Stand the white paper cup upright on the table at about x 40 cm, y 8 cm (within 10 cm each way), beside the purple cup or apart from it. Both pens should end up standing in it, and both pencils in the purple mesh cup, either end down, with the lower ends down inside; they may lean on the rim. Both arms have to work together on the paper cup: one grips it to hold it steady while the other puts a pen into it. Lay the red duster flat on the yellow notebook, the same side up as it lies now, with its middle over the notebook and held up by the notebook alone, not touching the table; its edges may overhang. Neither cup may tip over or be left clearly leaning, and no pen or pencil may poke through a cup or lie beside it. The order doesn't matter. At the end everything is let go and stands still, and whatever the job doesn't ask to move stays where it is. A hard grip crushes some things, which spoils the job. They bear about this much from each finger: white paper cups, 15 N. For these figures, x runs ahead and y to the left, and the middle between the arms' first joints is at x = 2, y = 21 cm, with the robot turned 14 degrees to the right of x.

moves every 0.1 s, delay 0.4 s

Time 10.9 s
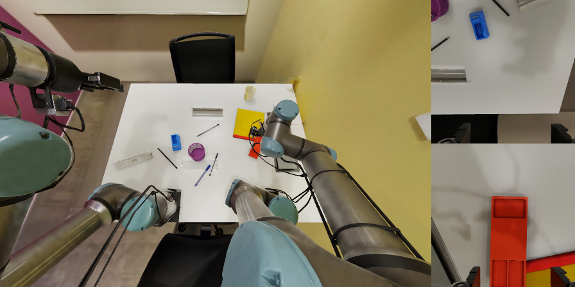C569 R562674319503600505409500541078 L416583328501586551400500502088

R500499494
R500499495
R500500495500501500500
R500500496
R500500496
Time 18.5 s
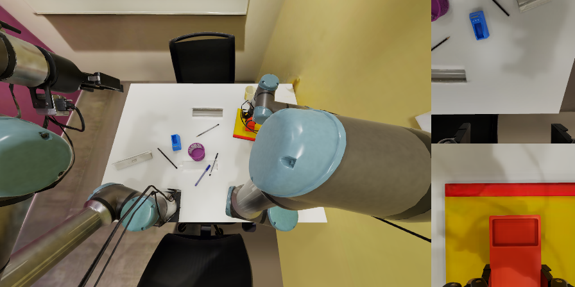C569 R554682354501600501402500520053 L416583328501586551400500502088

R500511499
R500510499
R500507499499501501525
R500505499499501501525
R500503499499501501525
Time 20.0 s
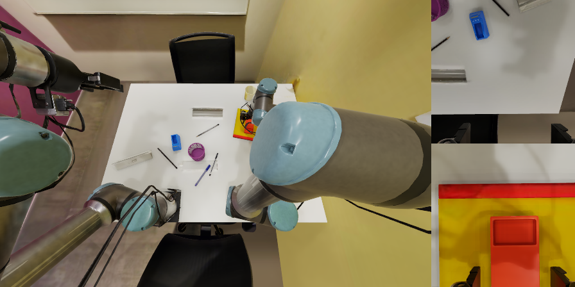C569 R554685353500600500402500521078 L416583328501586551400500502088

R500479500
R500478500
R500481501
R500485501
R500490501
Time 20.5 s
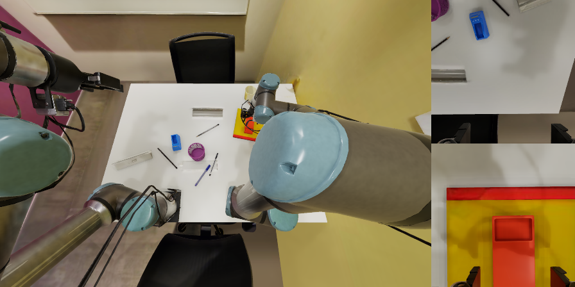C569 R554680353500600500402500521078 L416583328501586551400500502088

R500494501
R500496500
R500498500
hold
hold
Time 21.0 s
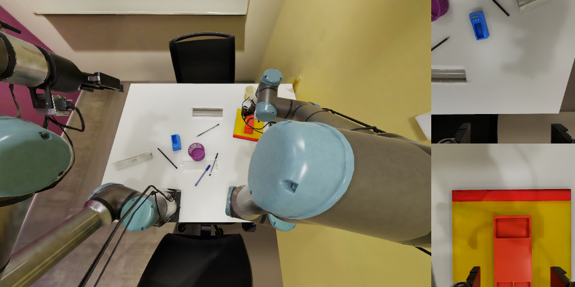C569 R554676353500600500402500521078 L416583328501586551400500502088

hold
hold
hold
R499501504501499501500
R498503513504498504500
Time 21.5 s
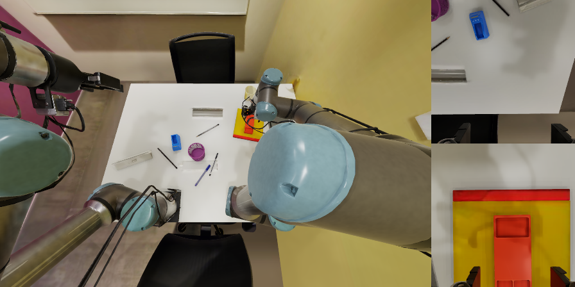C569 R554675353500600500402500521078 L416583328501586551400500502088

R497505527509495507500
R496507544515491511500
R496506561522487515500
R497504574528483517500
R500498584535479517500
R504490588540475516500
R508482587545473513500
R512474581548472510500
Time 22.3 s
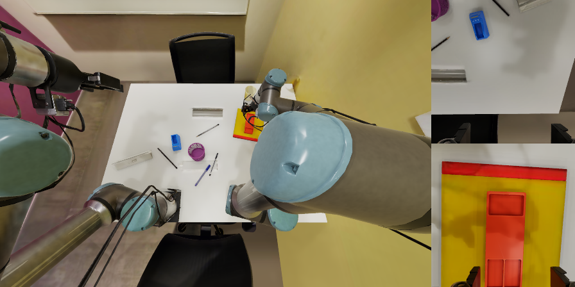C569 R552676365489598514401488512078 L416583328501586551400500502088

R515467571550472506500
R516464558549473502500
R517463545546475499500
R515466532541478497500
R513471521535482496500
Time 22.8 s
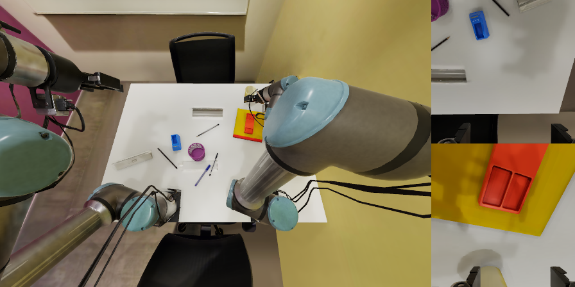C569 R554673389469584545405475481078 L416583328501586551400500502088

R510478513526487496500
R507486507517492497500
R504492503510495498500
R502497501505498499500
hold
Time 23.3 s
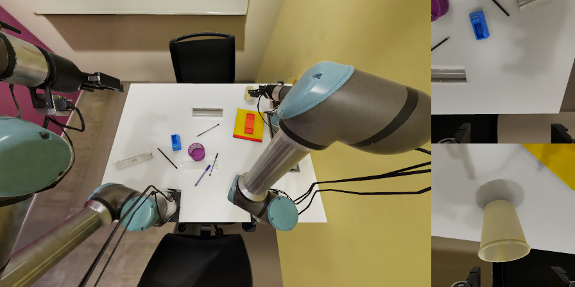C569 R559662403454555569415494448078 L416583328501586551400500502088

hold
hold
hold
hold
hold
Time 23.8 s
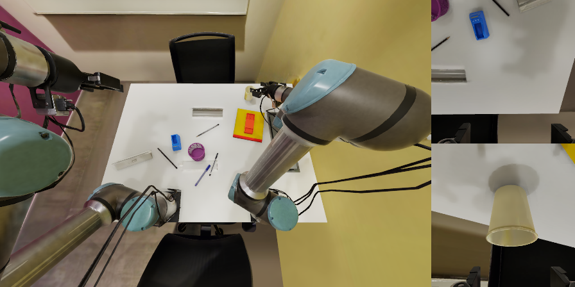C569 R560659403452550572417500445078 L416583328501586551400500502088

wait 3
R498505503500500500510
R496510506500500500510
R496511507500500500510
R494513509500500500510
R494515510
R494514509
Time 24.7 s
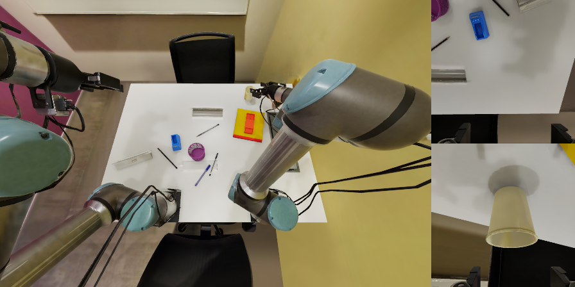C569 R560660403452550572417500445078 L416583328501586551400500502088

R494516510
R493517510
R494515509
R493516510
R493516510
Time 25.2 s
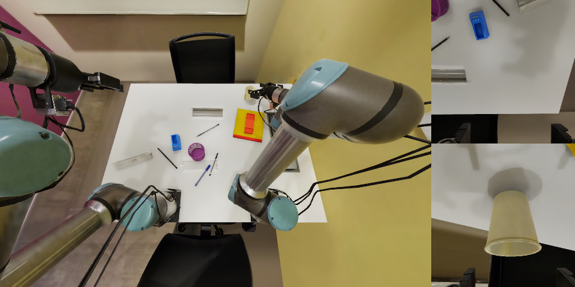C569 R558664406452550572417499445088 L416583328501586551400500502088

R494514509
R493515510
R493516511
R494514510
R495510507500499499492
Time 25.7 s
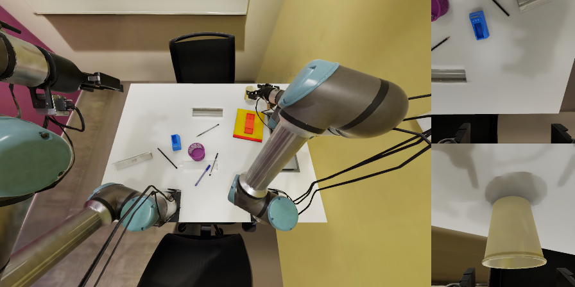C569 R556670409452550572417499445088 L416583328501586551400500502088

R497506505500499499492
R498503503500500499486
R498502502500500500486
R499501501500500500492
R499500501501500500494
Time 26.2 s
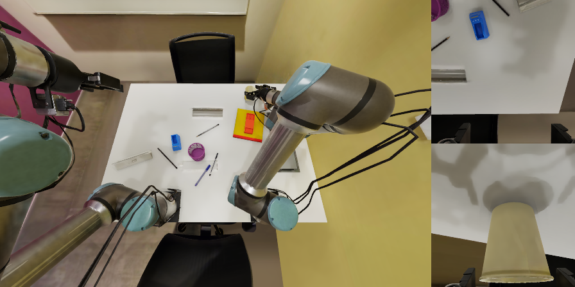C569 R555674411452550572417499445088 L416583328501586551400500502088

hold
hold
R500493500
R500487500
R500485499
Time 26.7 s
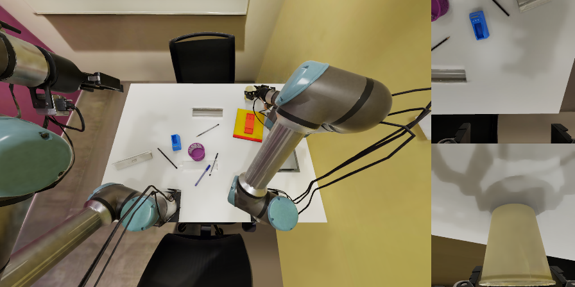C569 R554674412452550572417500445074 L416583328501586551400500502088

R500481499
R500479499
R500481499
R500479499
R500478499
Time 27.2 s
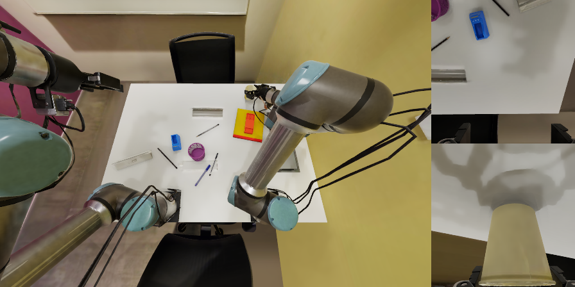C569 R554672412452550572417500445074 L416583328501586551400500502088

R500480499
R500479499
R500478499
R500480499
R500479499
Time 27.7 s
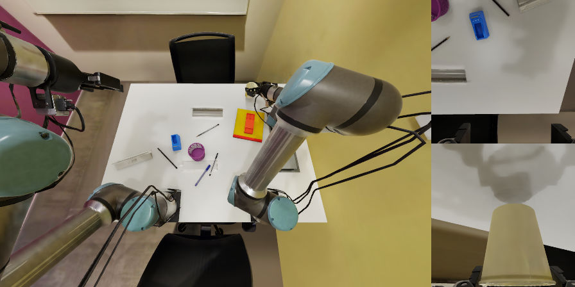C569 R554666412452550572417500445074 L416583328501586551400500502088

R500478499
R500480499
R500478500
R500477500
R500479500
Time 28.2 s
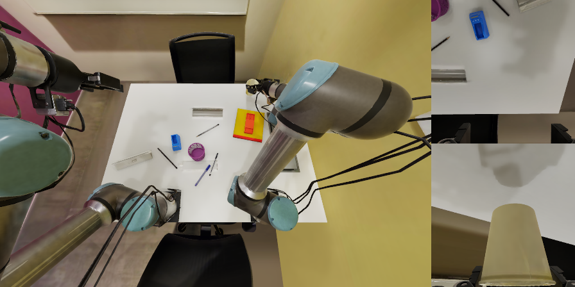C569 R554660412452550572417500445074 L416583328501586551400500502088

R500478500
R500477500
R500480500
R501484500
R501490499
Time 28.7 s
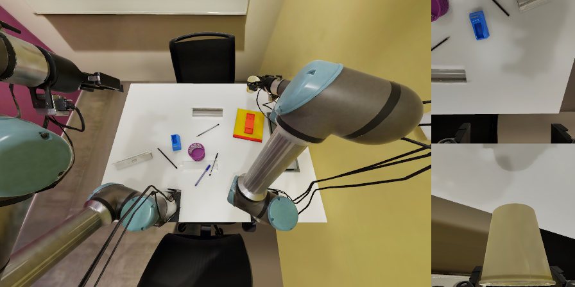C569 R554654412452550572417500445074 L416583328501586551400500502088

R501494499
R500496499
R500497499
R500498500
R501498500
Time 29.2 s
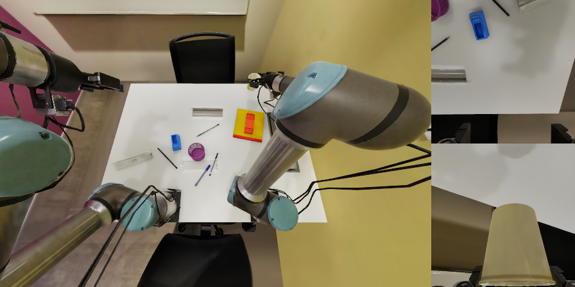C569 R554650412452550572417500445074 L416583328501586551400500502088

R501499500
hold
hold
hold
hold
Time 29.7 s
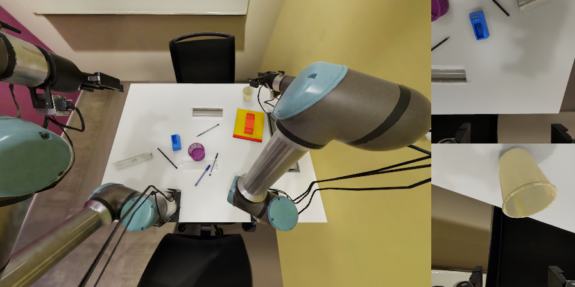C569 R554649412452550572417500445074 L416583328501586551400500502088

hold
R499506500500500500514
R499512499500500500514
R498514499500500500514
R498520499499501500514
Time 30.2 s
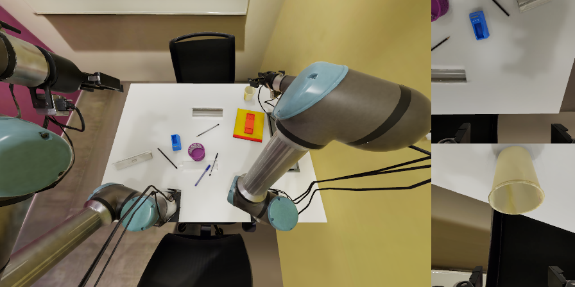C569 R554649412452550572417500445074 L416583328501586551400500502088

R497523499
R497521499
R497522499
R497523498
R497521498
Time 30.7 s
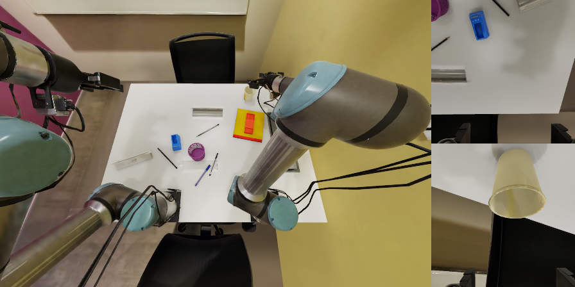C569 R555652412452550573416500445088 L416583328501586551400500502088

R497523498
R497524499
R497521499
R498522499
R498521499
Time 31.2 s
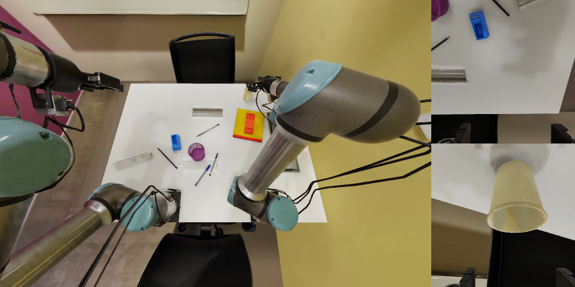C569 R554658411453550573416500445088 L416583328501586551400500502088

R498521499
R498517499
R498516499
R498515499
R498515499
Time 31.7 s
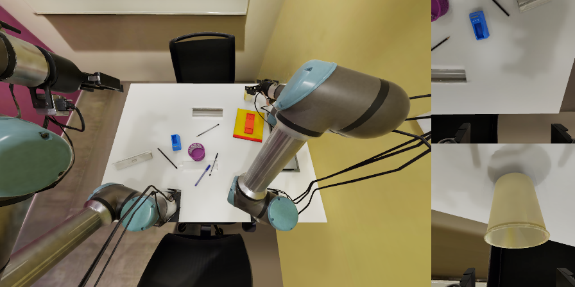C569 R554664411453550573416500445088 L416583328501586551400500502088

R498515499
R498513499
R498513499
R498512499
R498511499
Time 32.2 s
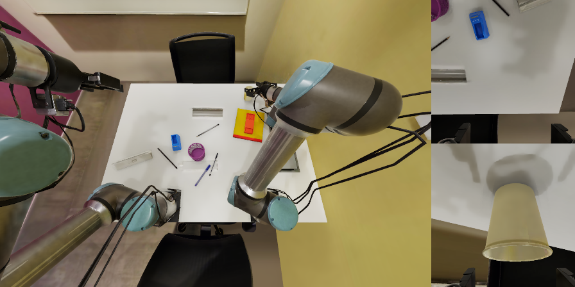C569 R554668411453550573416500445088 L416583328501586551400500502088

R499510499
R499510499
R499509499
R499508499
R499508500
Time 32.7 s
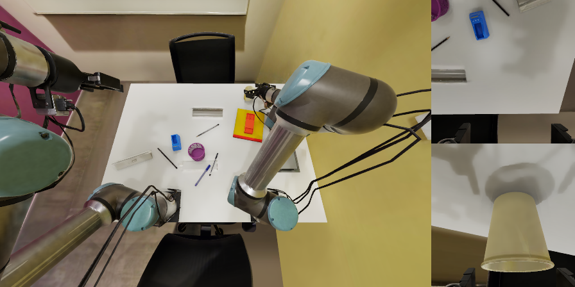C569 R554671411453550573416500445088 L416583328501586551400500502088

R499507500
R499506500
R499504500500501500492
R499503500500501500492
R499503499500501500485
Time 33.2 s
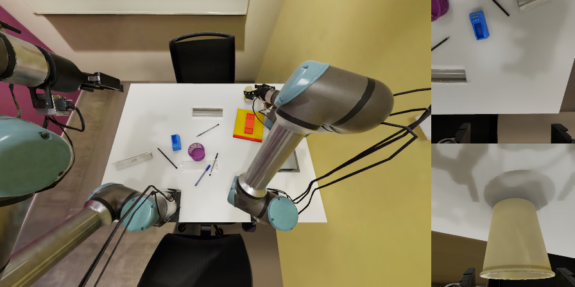C569 R554673411453550573416500445088 L416583328501586551400500502088

R498503499500500500485
R498502499500500500491
R499501499500500500493
hold
hold
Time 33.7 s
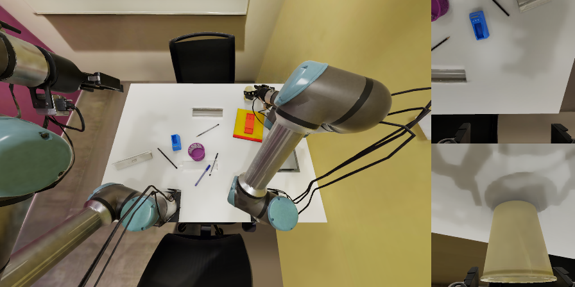C569 R554674411453550573416500446080 L416583328501586551400500502088

R500497500
R500493500
R500493500
R500494500
R501494501
R501496501
R501496501
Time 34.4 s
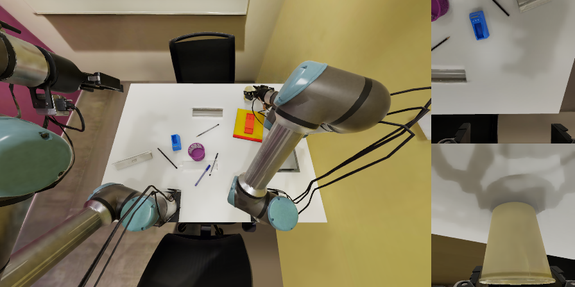C569 R553674411453550573416500446073 L416583328501586551400500502088

R501497501
R501497501
R501497501
R501498501
hold
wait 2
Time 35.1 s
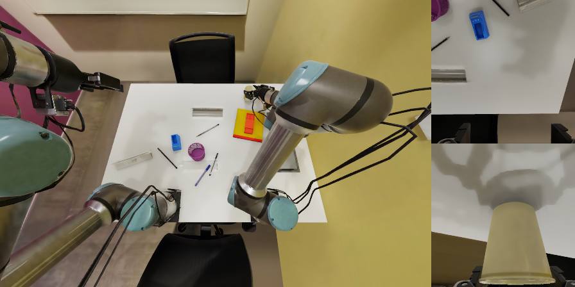C569 R553673411453550573416500446073 L416583328501586551400500502088

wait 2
R500495499
R499489499
R499483499
R499479499
R499477499
R499481499
R499481499
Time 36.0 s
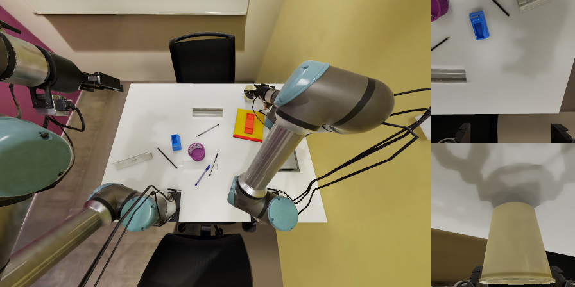C569 R553671411453550573416500446073 L416583328501586551400500502088

R499481499
R499479499
R499477499
R499476500
R499481500
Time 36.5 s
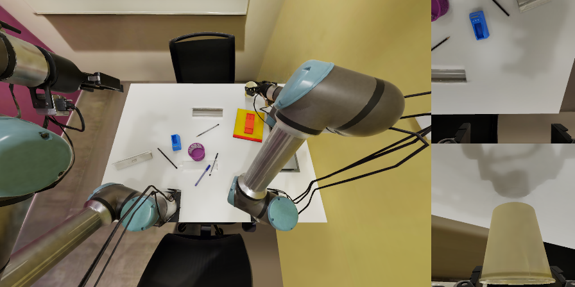C569 R553664411453550573416500446073 L416583328501586551400500502088

R500481500
R500480500
R500478500
R499476500
R499476500
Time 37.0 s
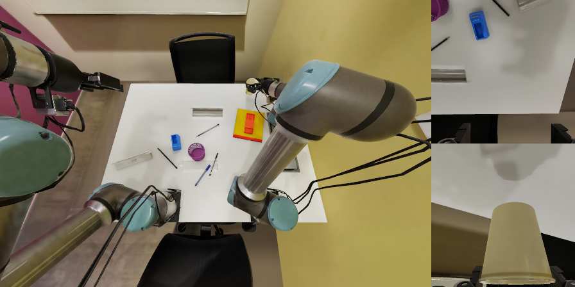C569 R553658411453550573416500446073 L416583328501586551400500502088

R499480500
R499486500
R499492500
R500496500
R500498500
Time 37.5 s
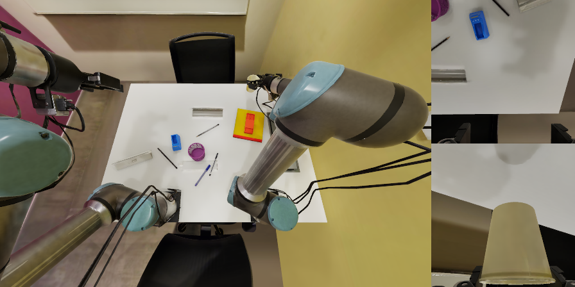C569 R553651411453550573416500446073 L416583328501586551400500502087

hold
hold
hold
R498502499
R495504495499498499500
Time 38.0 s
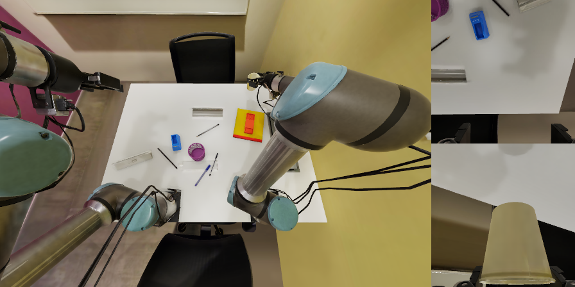C569 R553649411453550573416500446073 L416583328501586551400500502087

R490508490498495498500
R483513483496491496500
R475518475495488495500
R468522467495484494500
R461526458494480494500
R455529450494477494500
R450530441494474494500
R446530434494472495500
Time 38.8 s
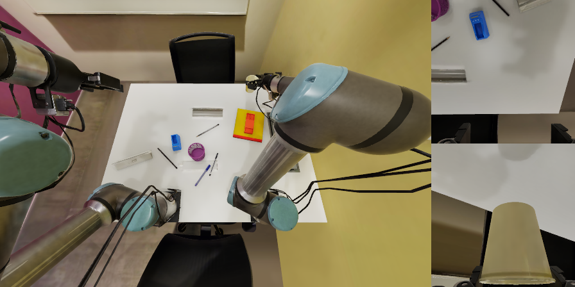C569 R550651408451553569419501441073 L416583328501586551400500502087

R442529426495470496500
R440528420496468498500
R439525414497467500500
R439522410498467502500
R440518407499467503500
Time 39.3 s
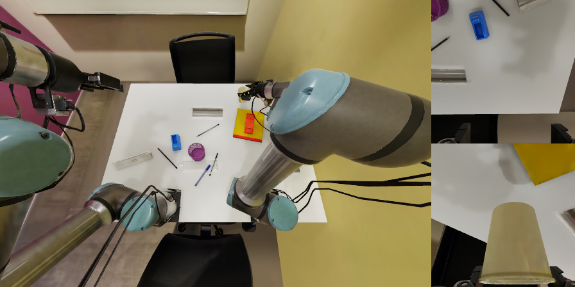C569 R537660393440561552436502423073 L416583328501586551400500502087

R442515406499469505500
R445511407500470507500
R449507410501472508500
R454504415501475509500
R459501421502478509500
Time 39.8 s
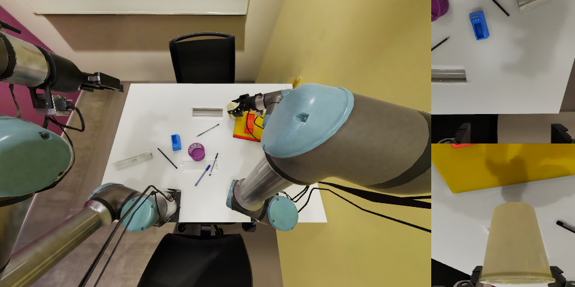C569 R517668365426562524468499405073 L416583328501586551400500502087

R464499429502481509500
R470498439501484508500
R476498451501487507500
R482498465501491505500
R489499477501494504500
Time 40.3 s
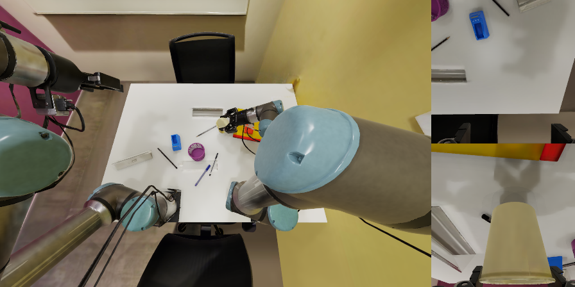C569 R503669342418556505493499400073 L416583328501586551400500502087

R493500487500497502500
R496500493
R498500496
R499500498
hold
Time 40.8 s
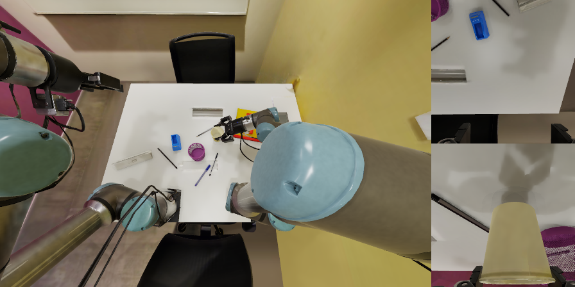C569 R497668328414551495505500400073 L416583328501586551400500502087

hold
hold
R499503499 L500500500500500500460
R500505500 L500500500500500500460
R500507500 L500500500500500500460
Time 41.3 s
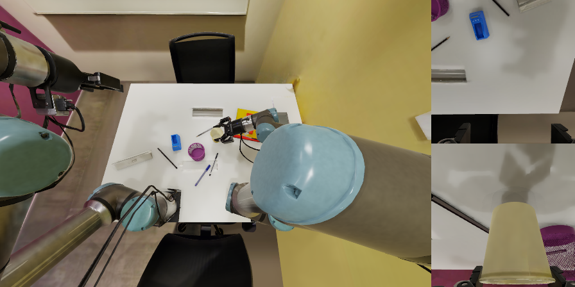C569 R496668327414550494506500400073 L416583328501586551400500502087

R500507500
R500507501 L500500500500500500460
R500507501 L500500500500500500467
R500506501 L500500500500500500479
R500506501 L500500500500500500479
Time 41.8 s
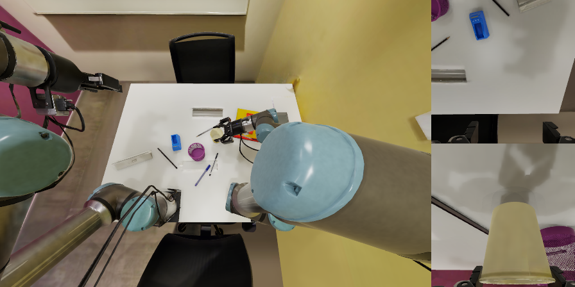C569 R496669327414550494506500400073 L416583328501586551400500502066

R500505500 L500500500500500500492
R500505500
R500505500
R500505500
R500504501
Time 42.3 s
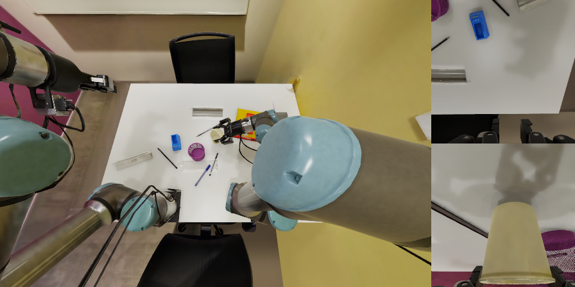C569 R496671327414550494506500400073 L416583328501586551400500502026

R500504501
R500504501
R501505501
R501505501
R501505500
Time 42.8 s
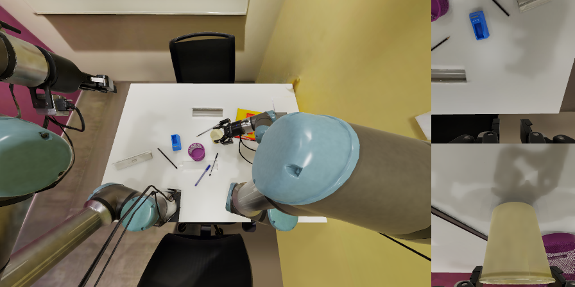C569 R496672327414550494506500400073 L416583328501586551400500502026

R501504500
R501503500
R501502500
hold
hold
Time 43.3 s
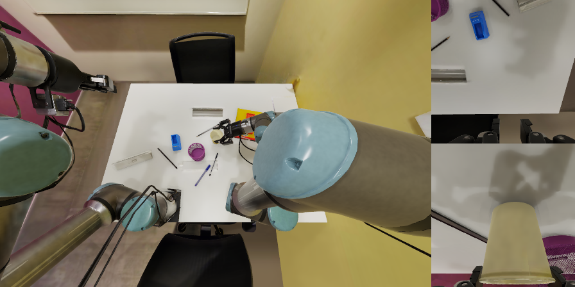C569 R496674327414550494506500400073 L416583328501586551400500502026

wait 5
L501501500500501500500
L505504501499504501500
L512509502499509503500
L521515503498514505500
L530522504497521507500
L539529504496527510500
L547535503496533512500
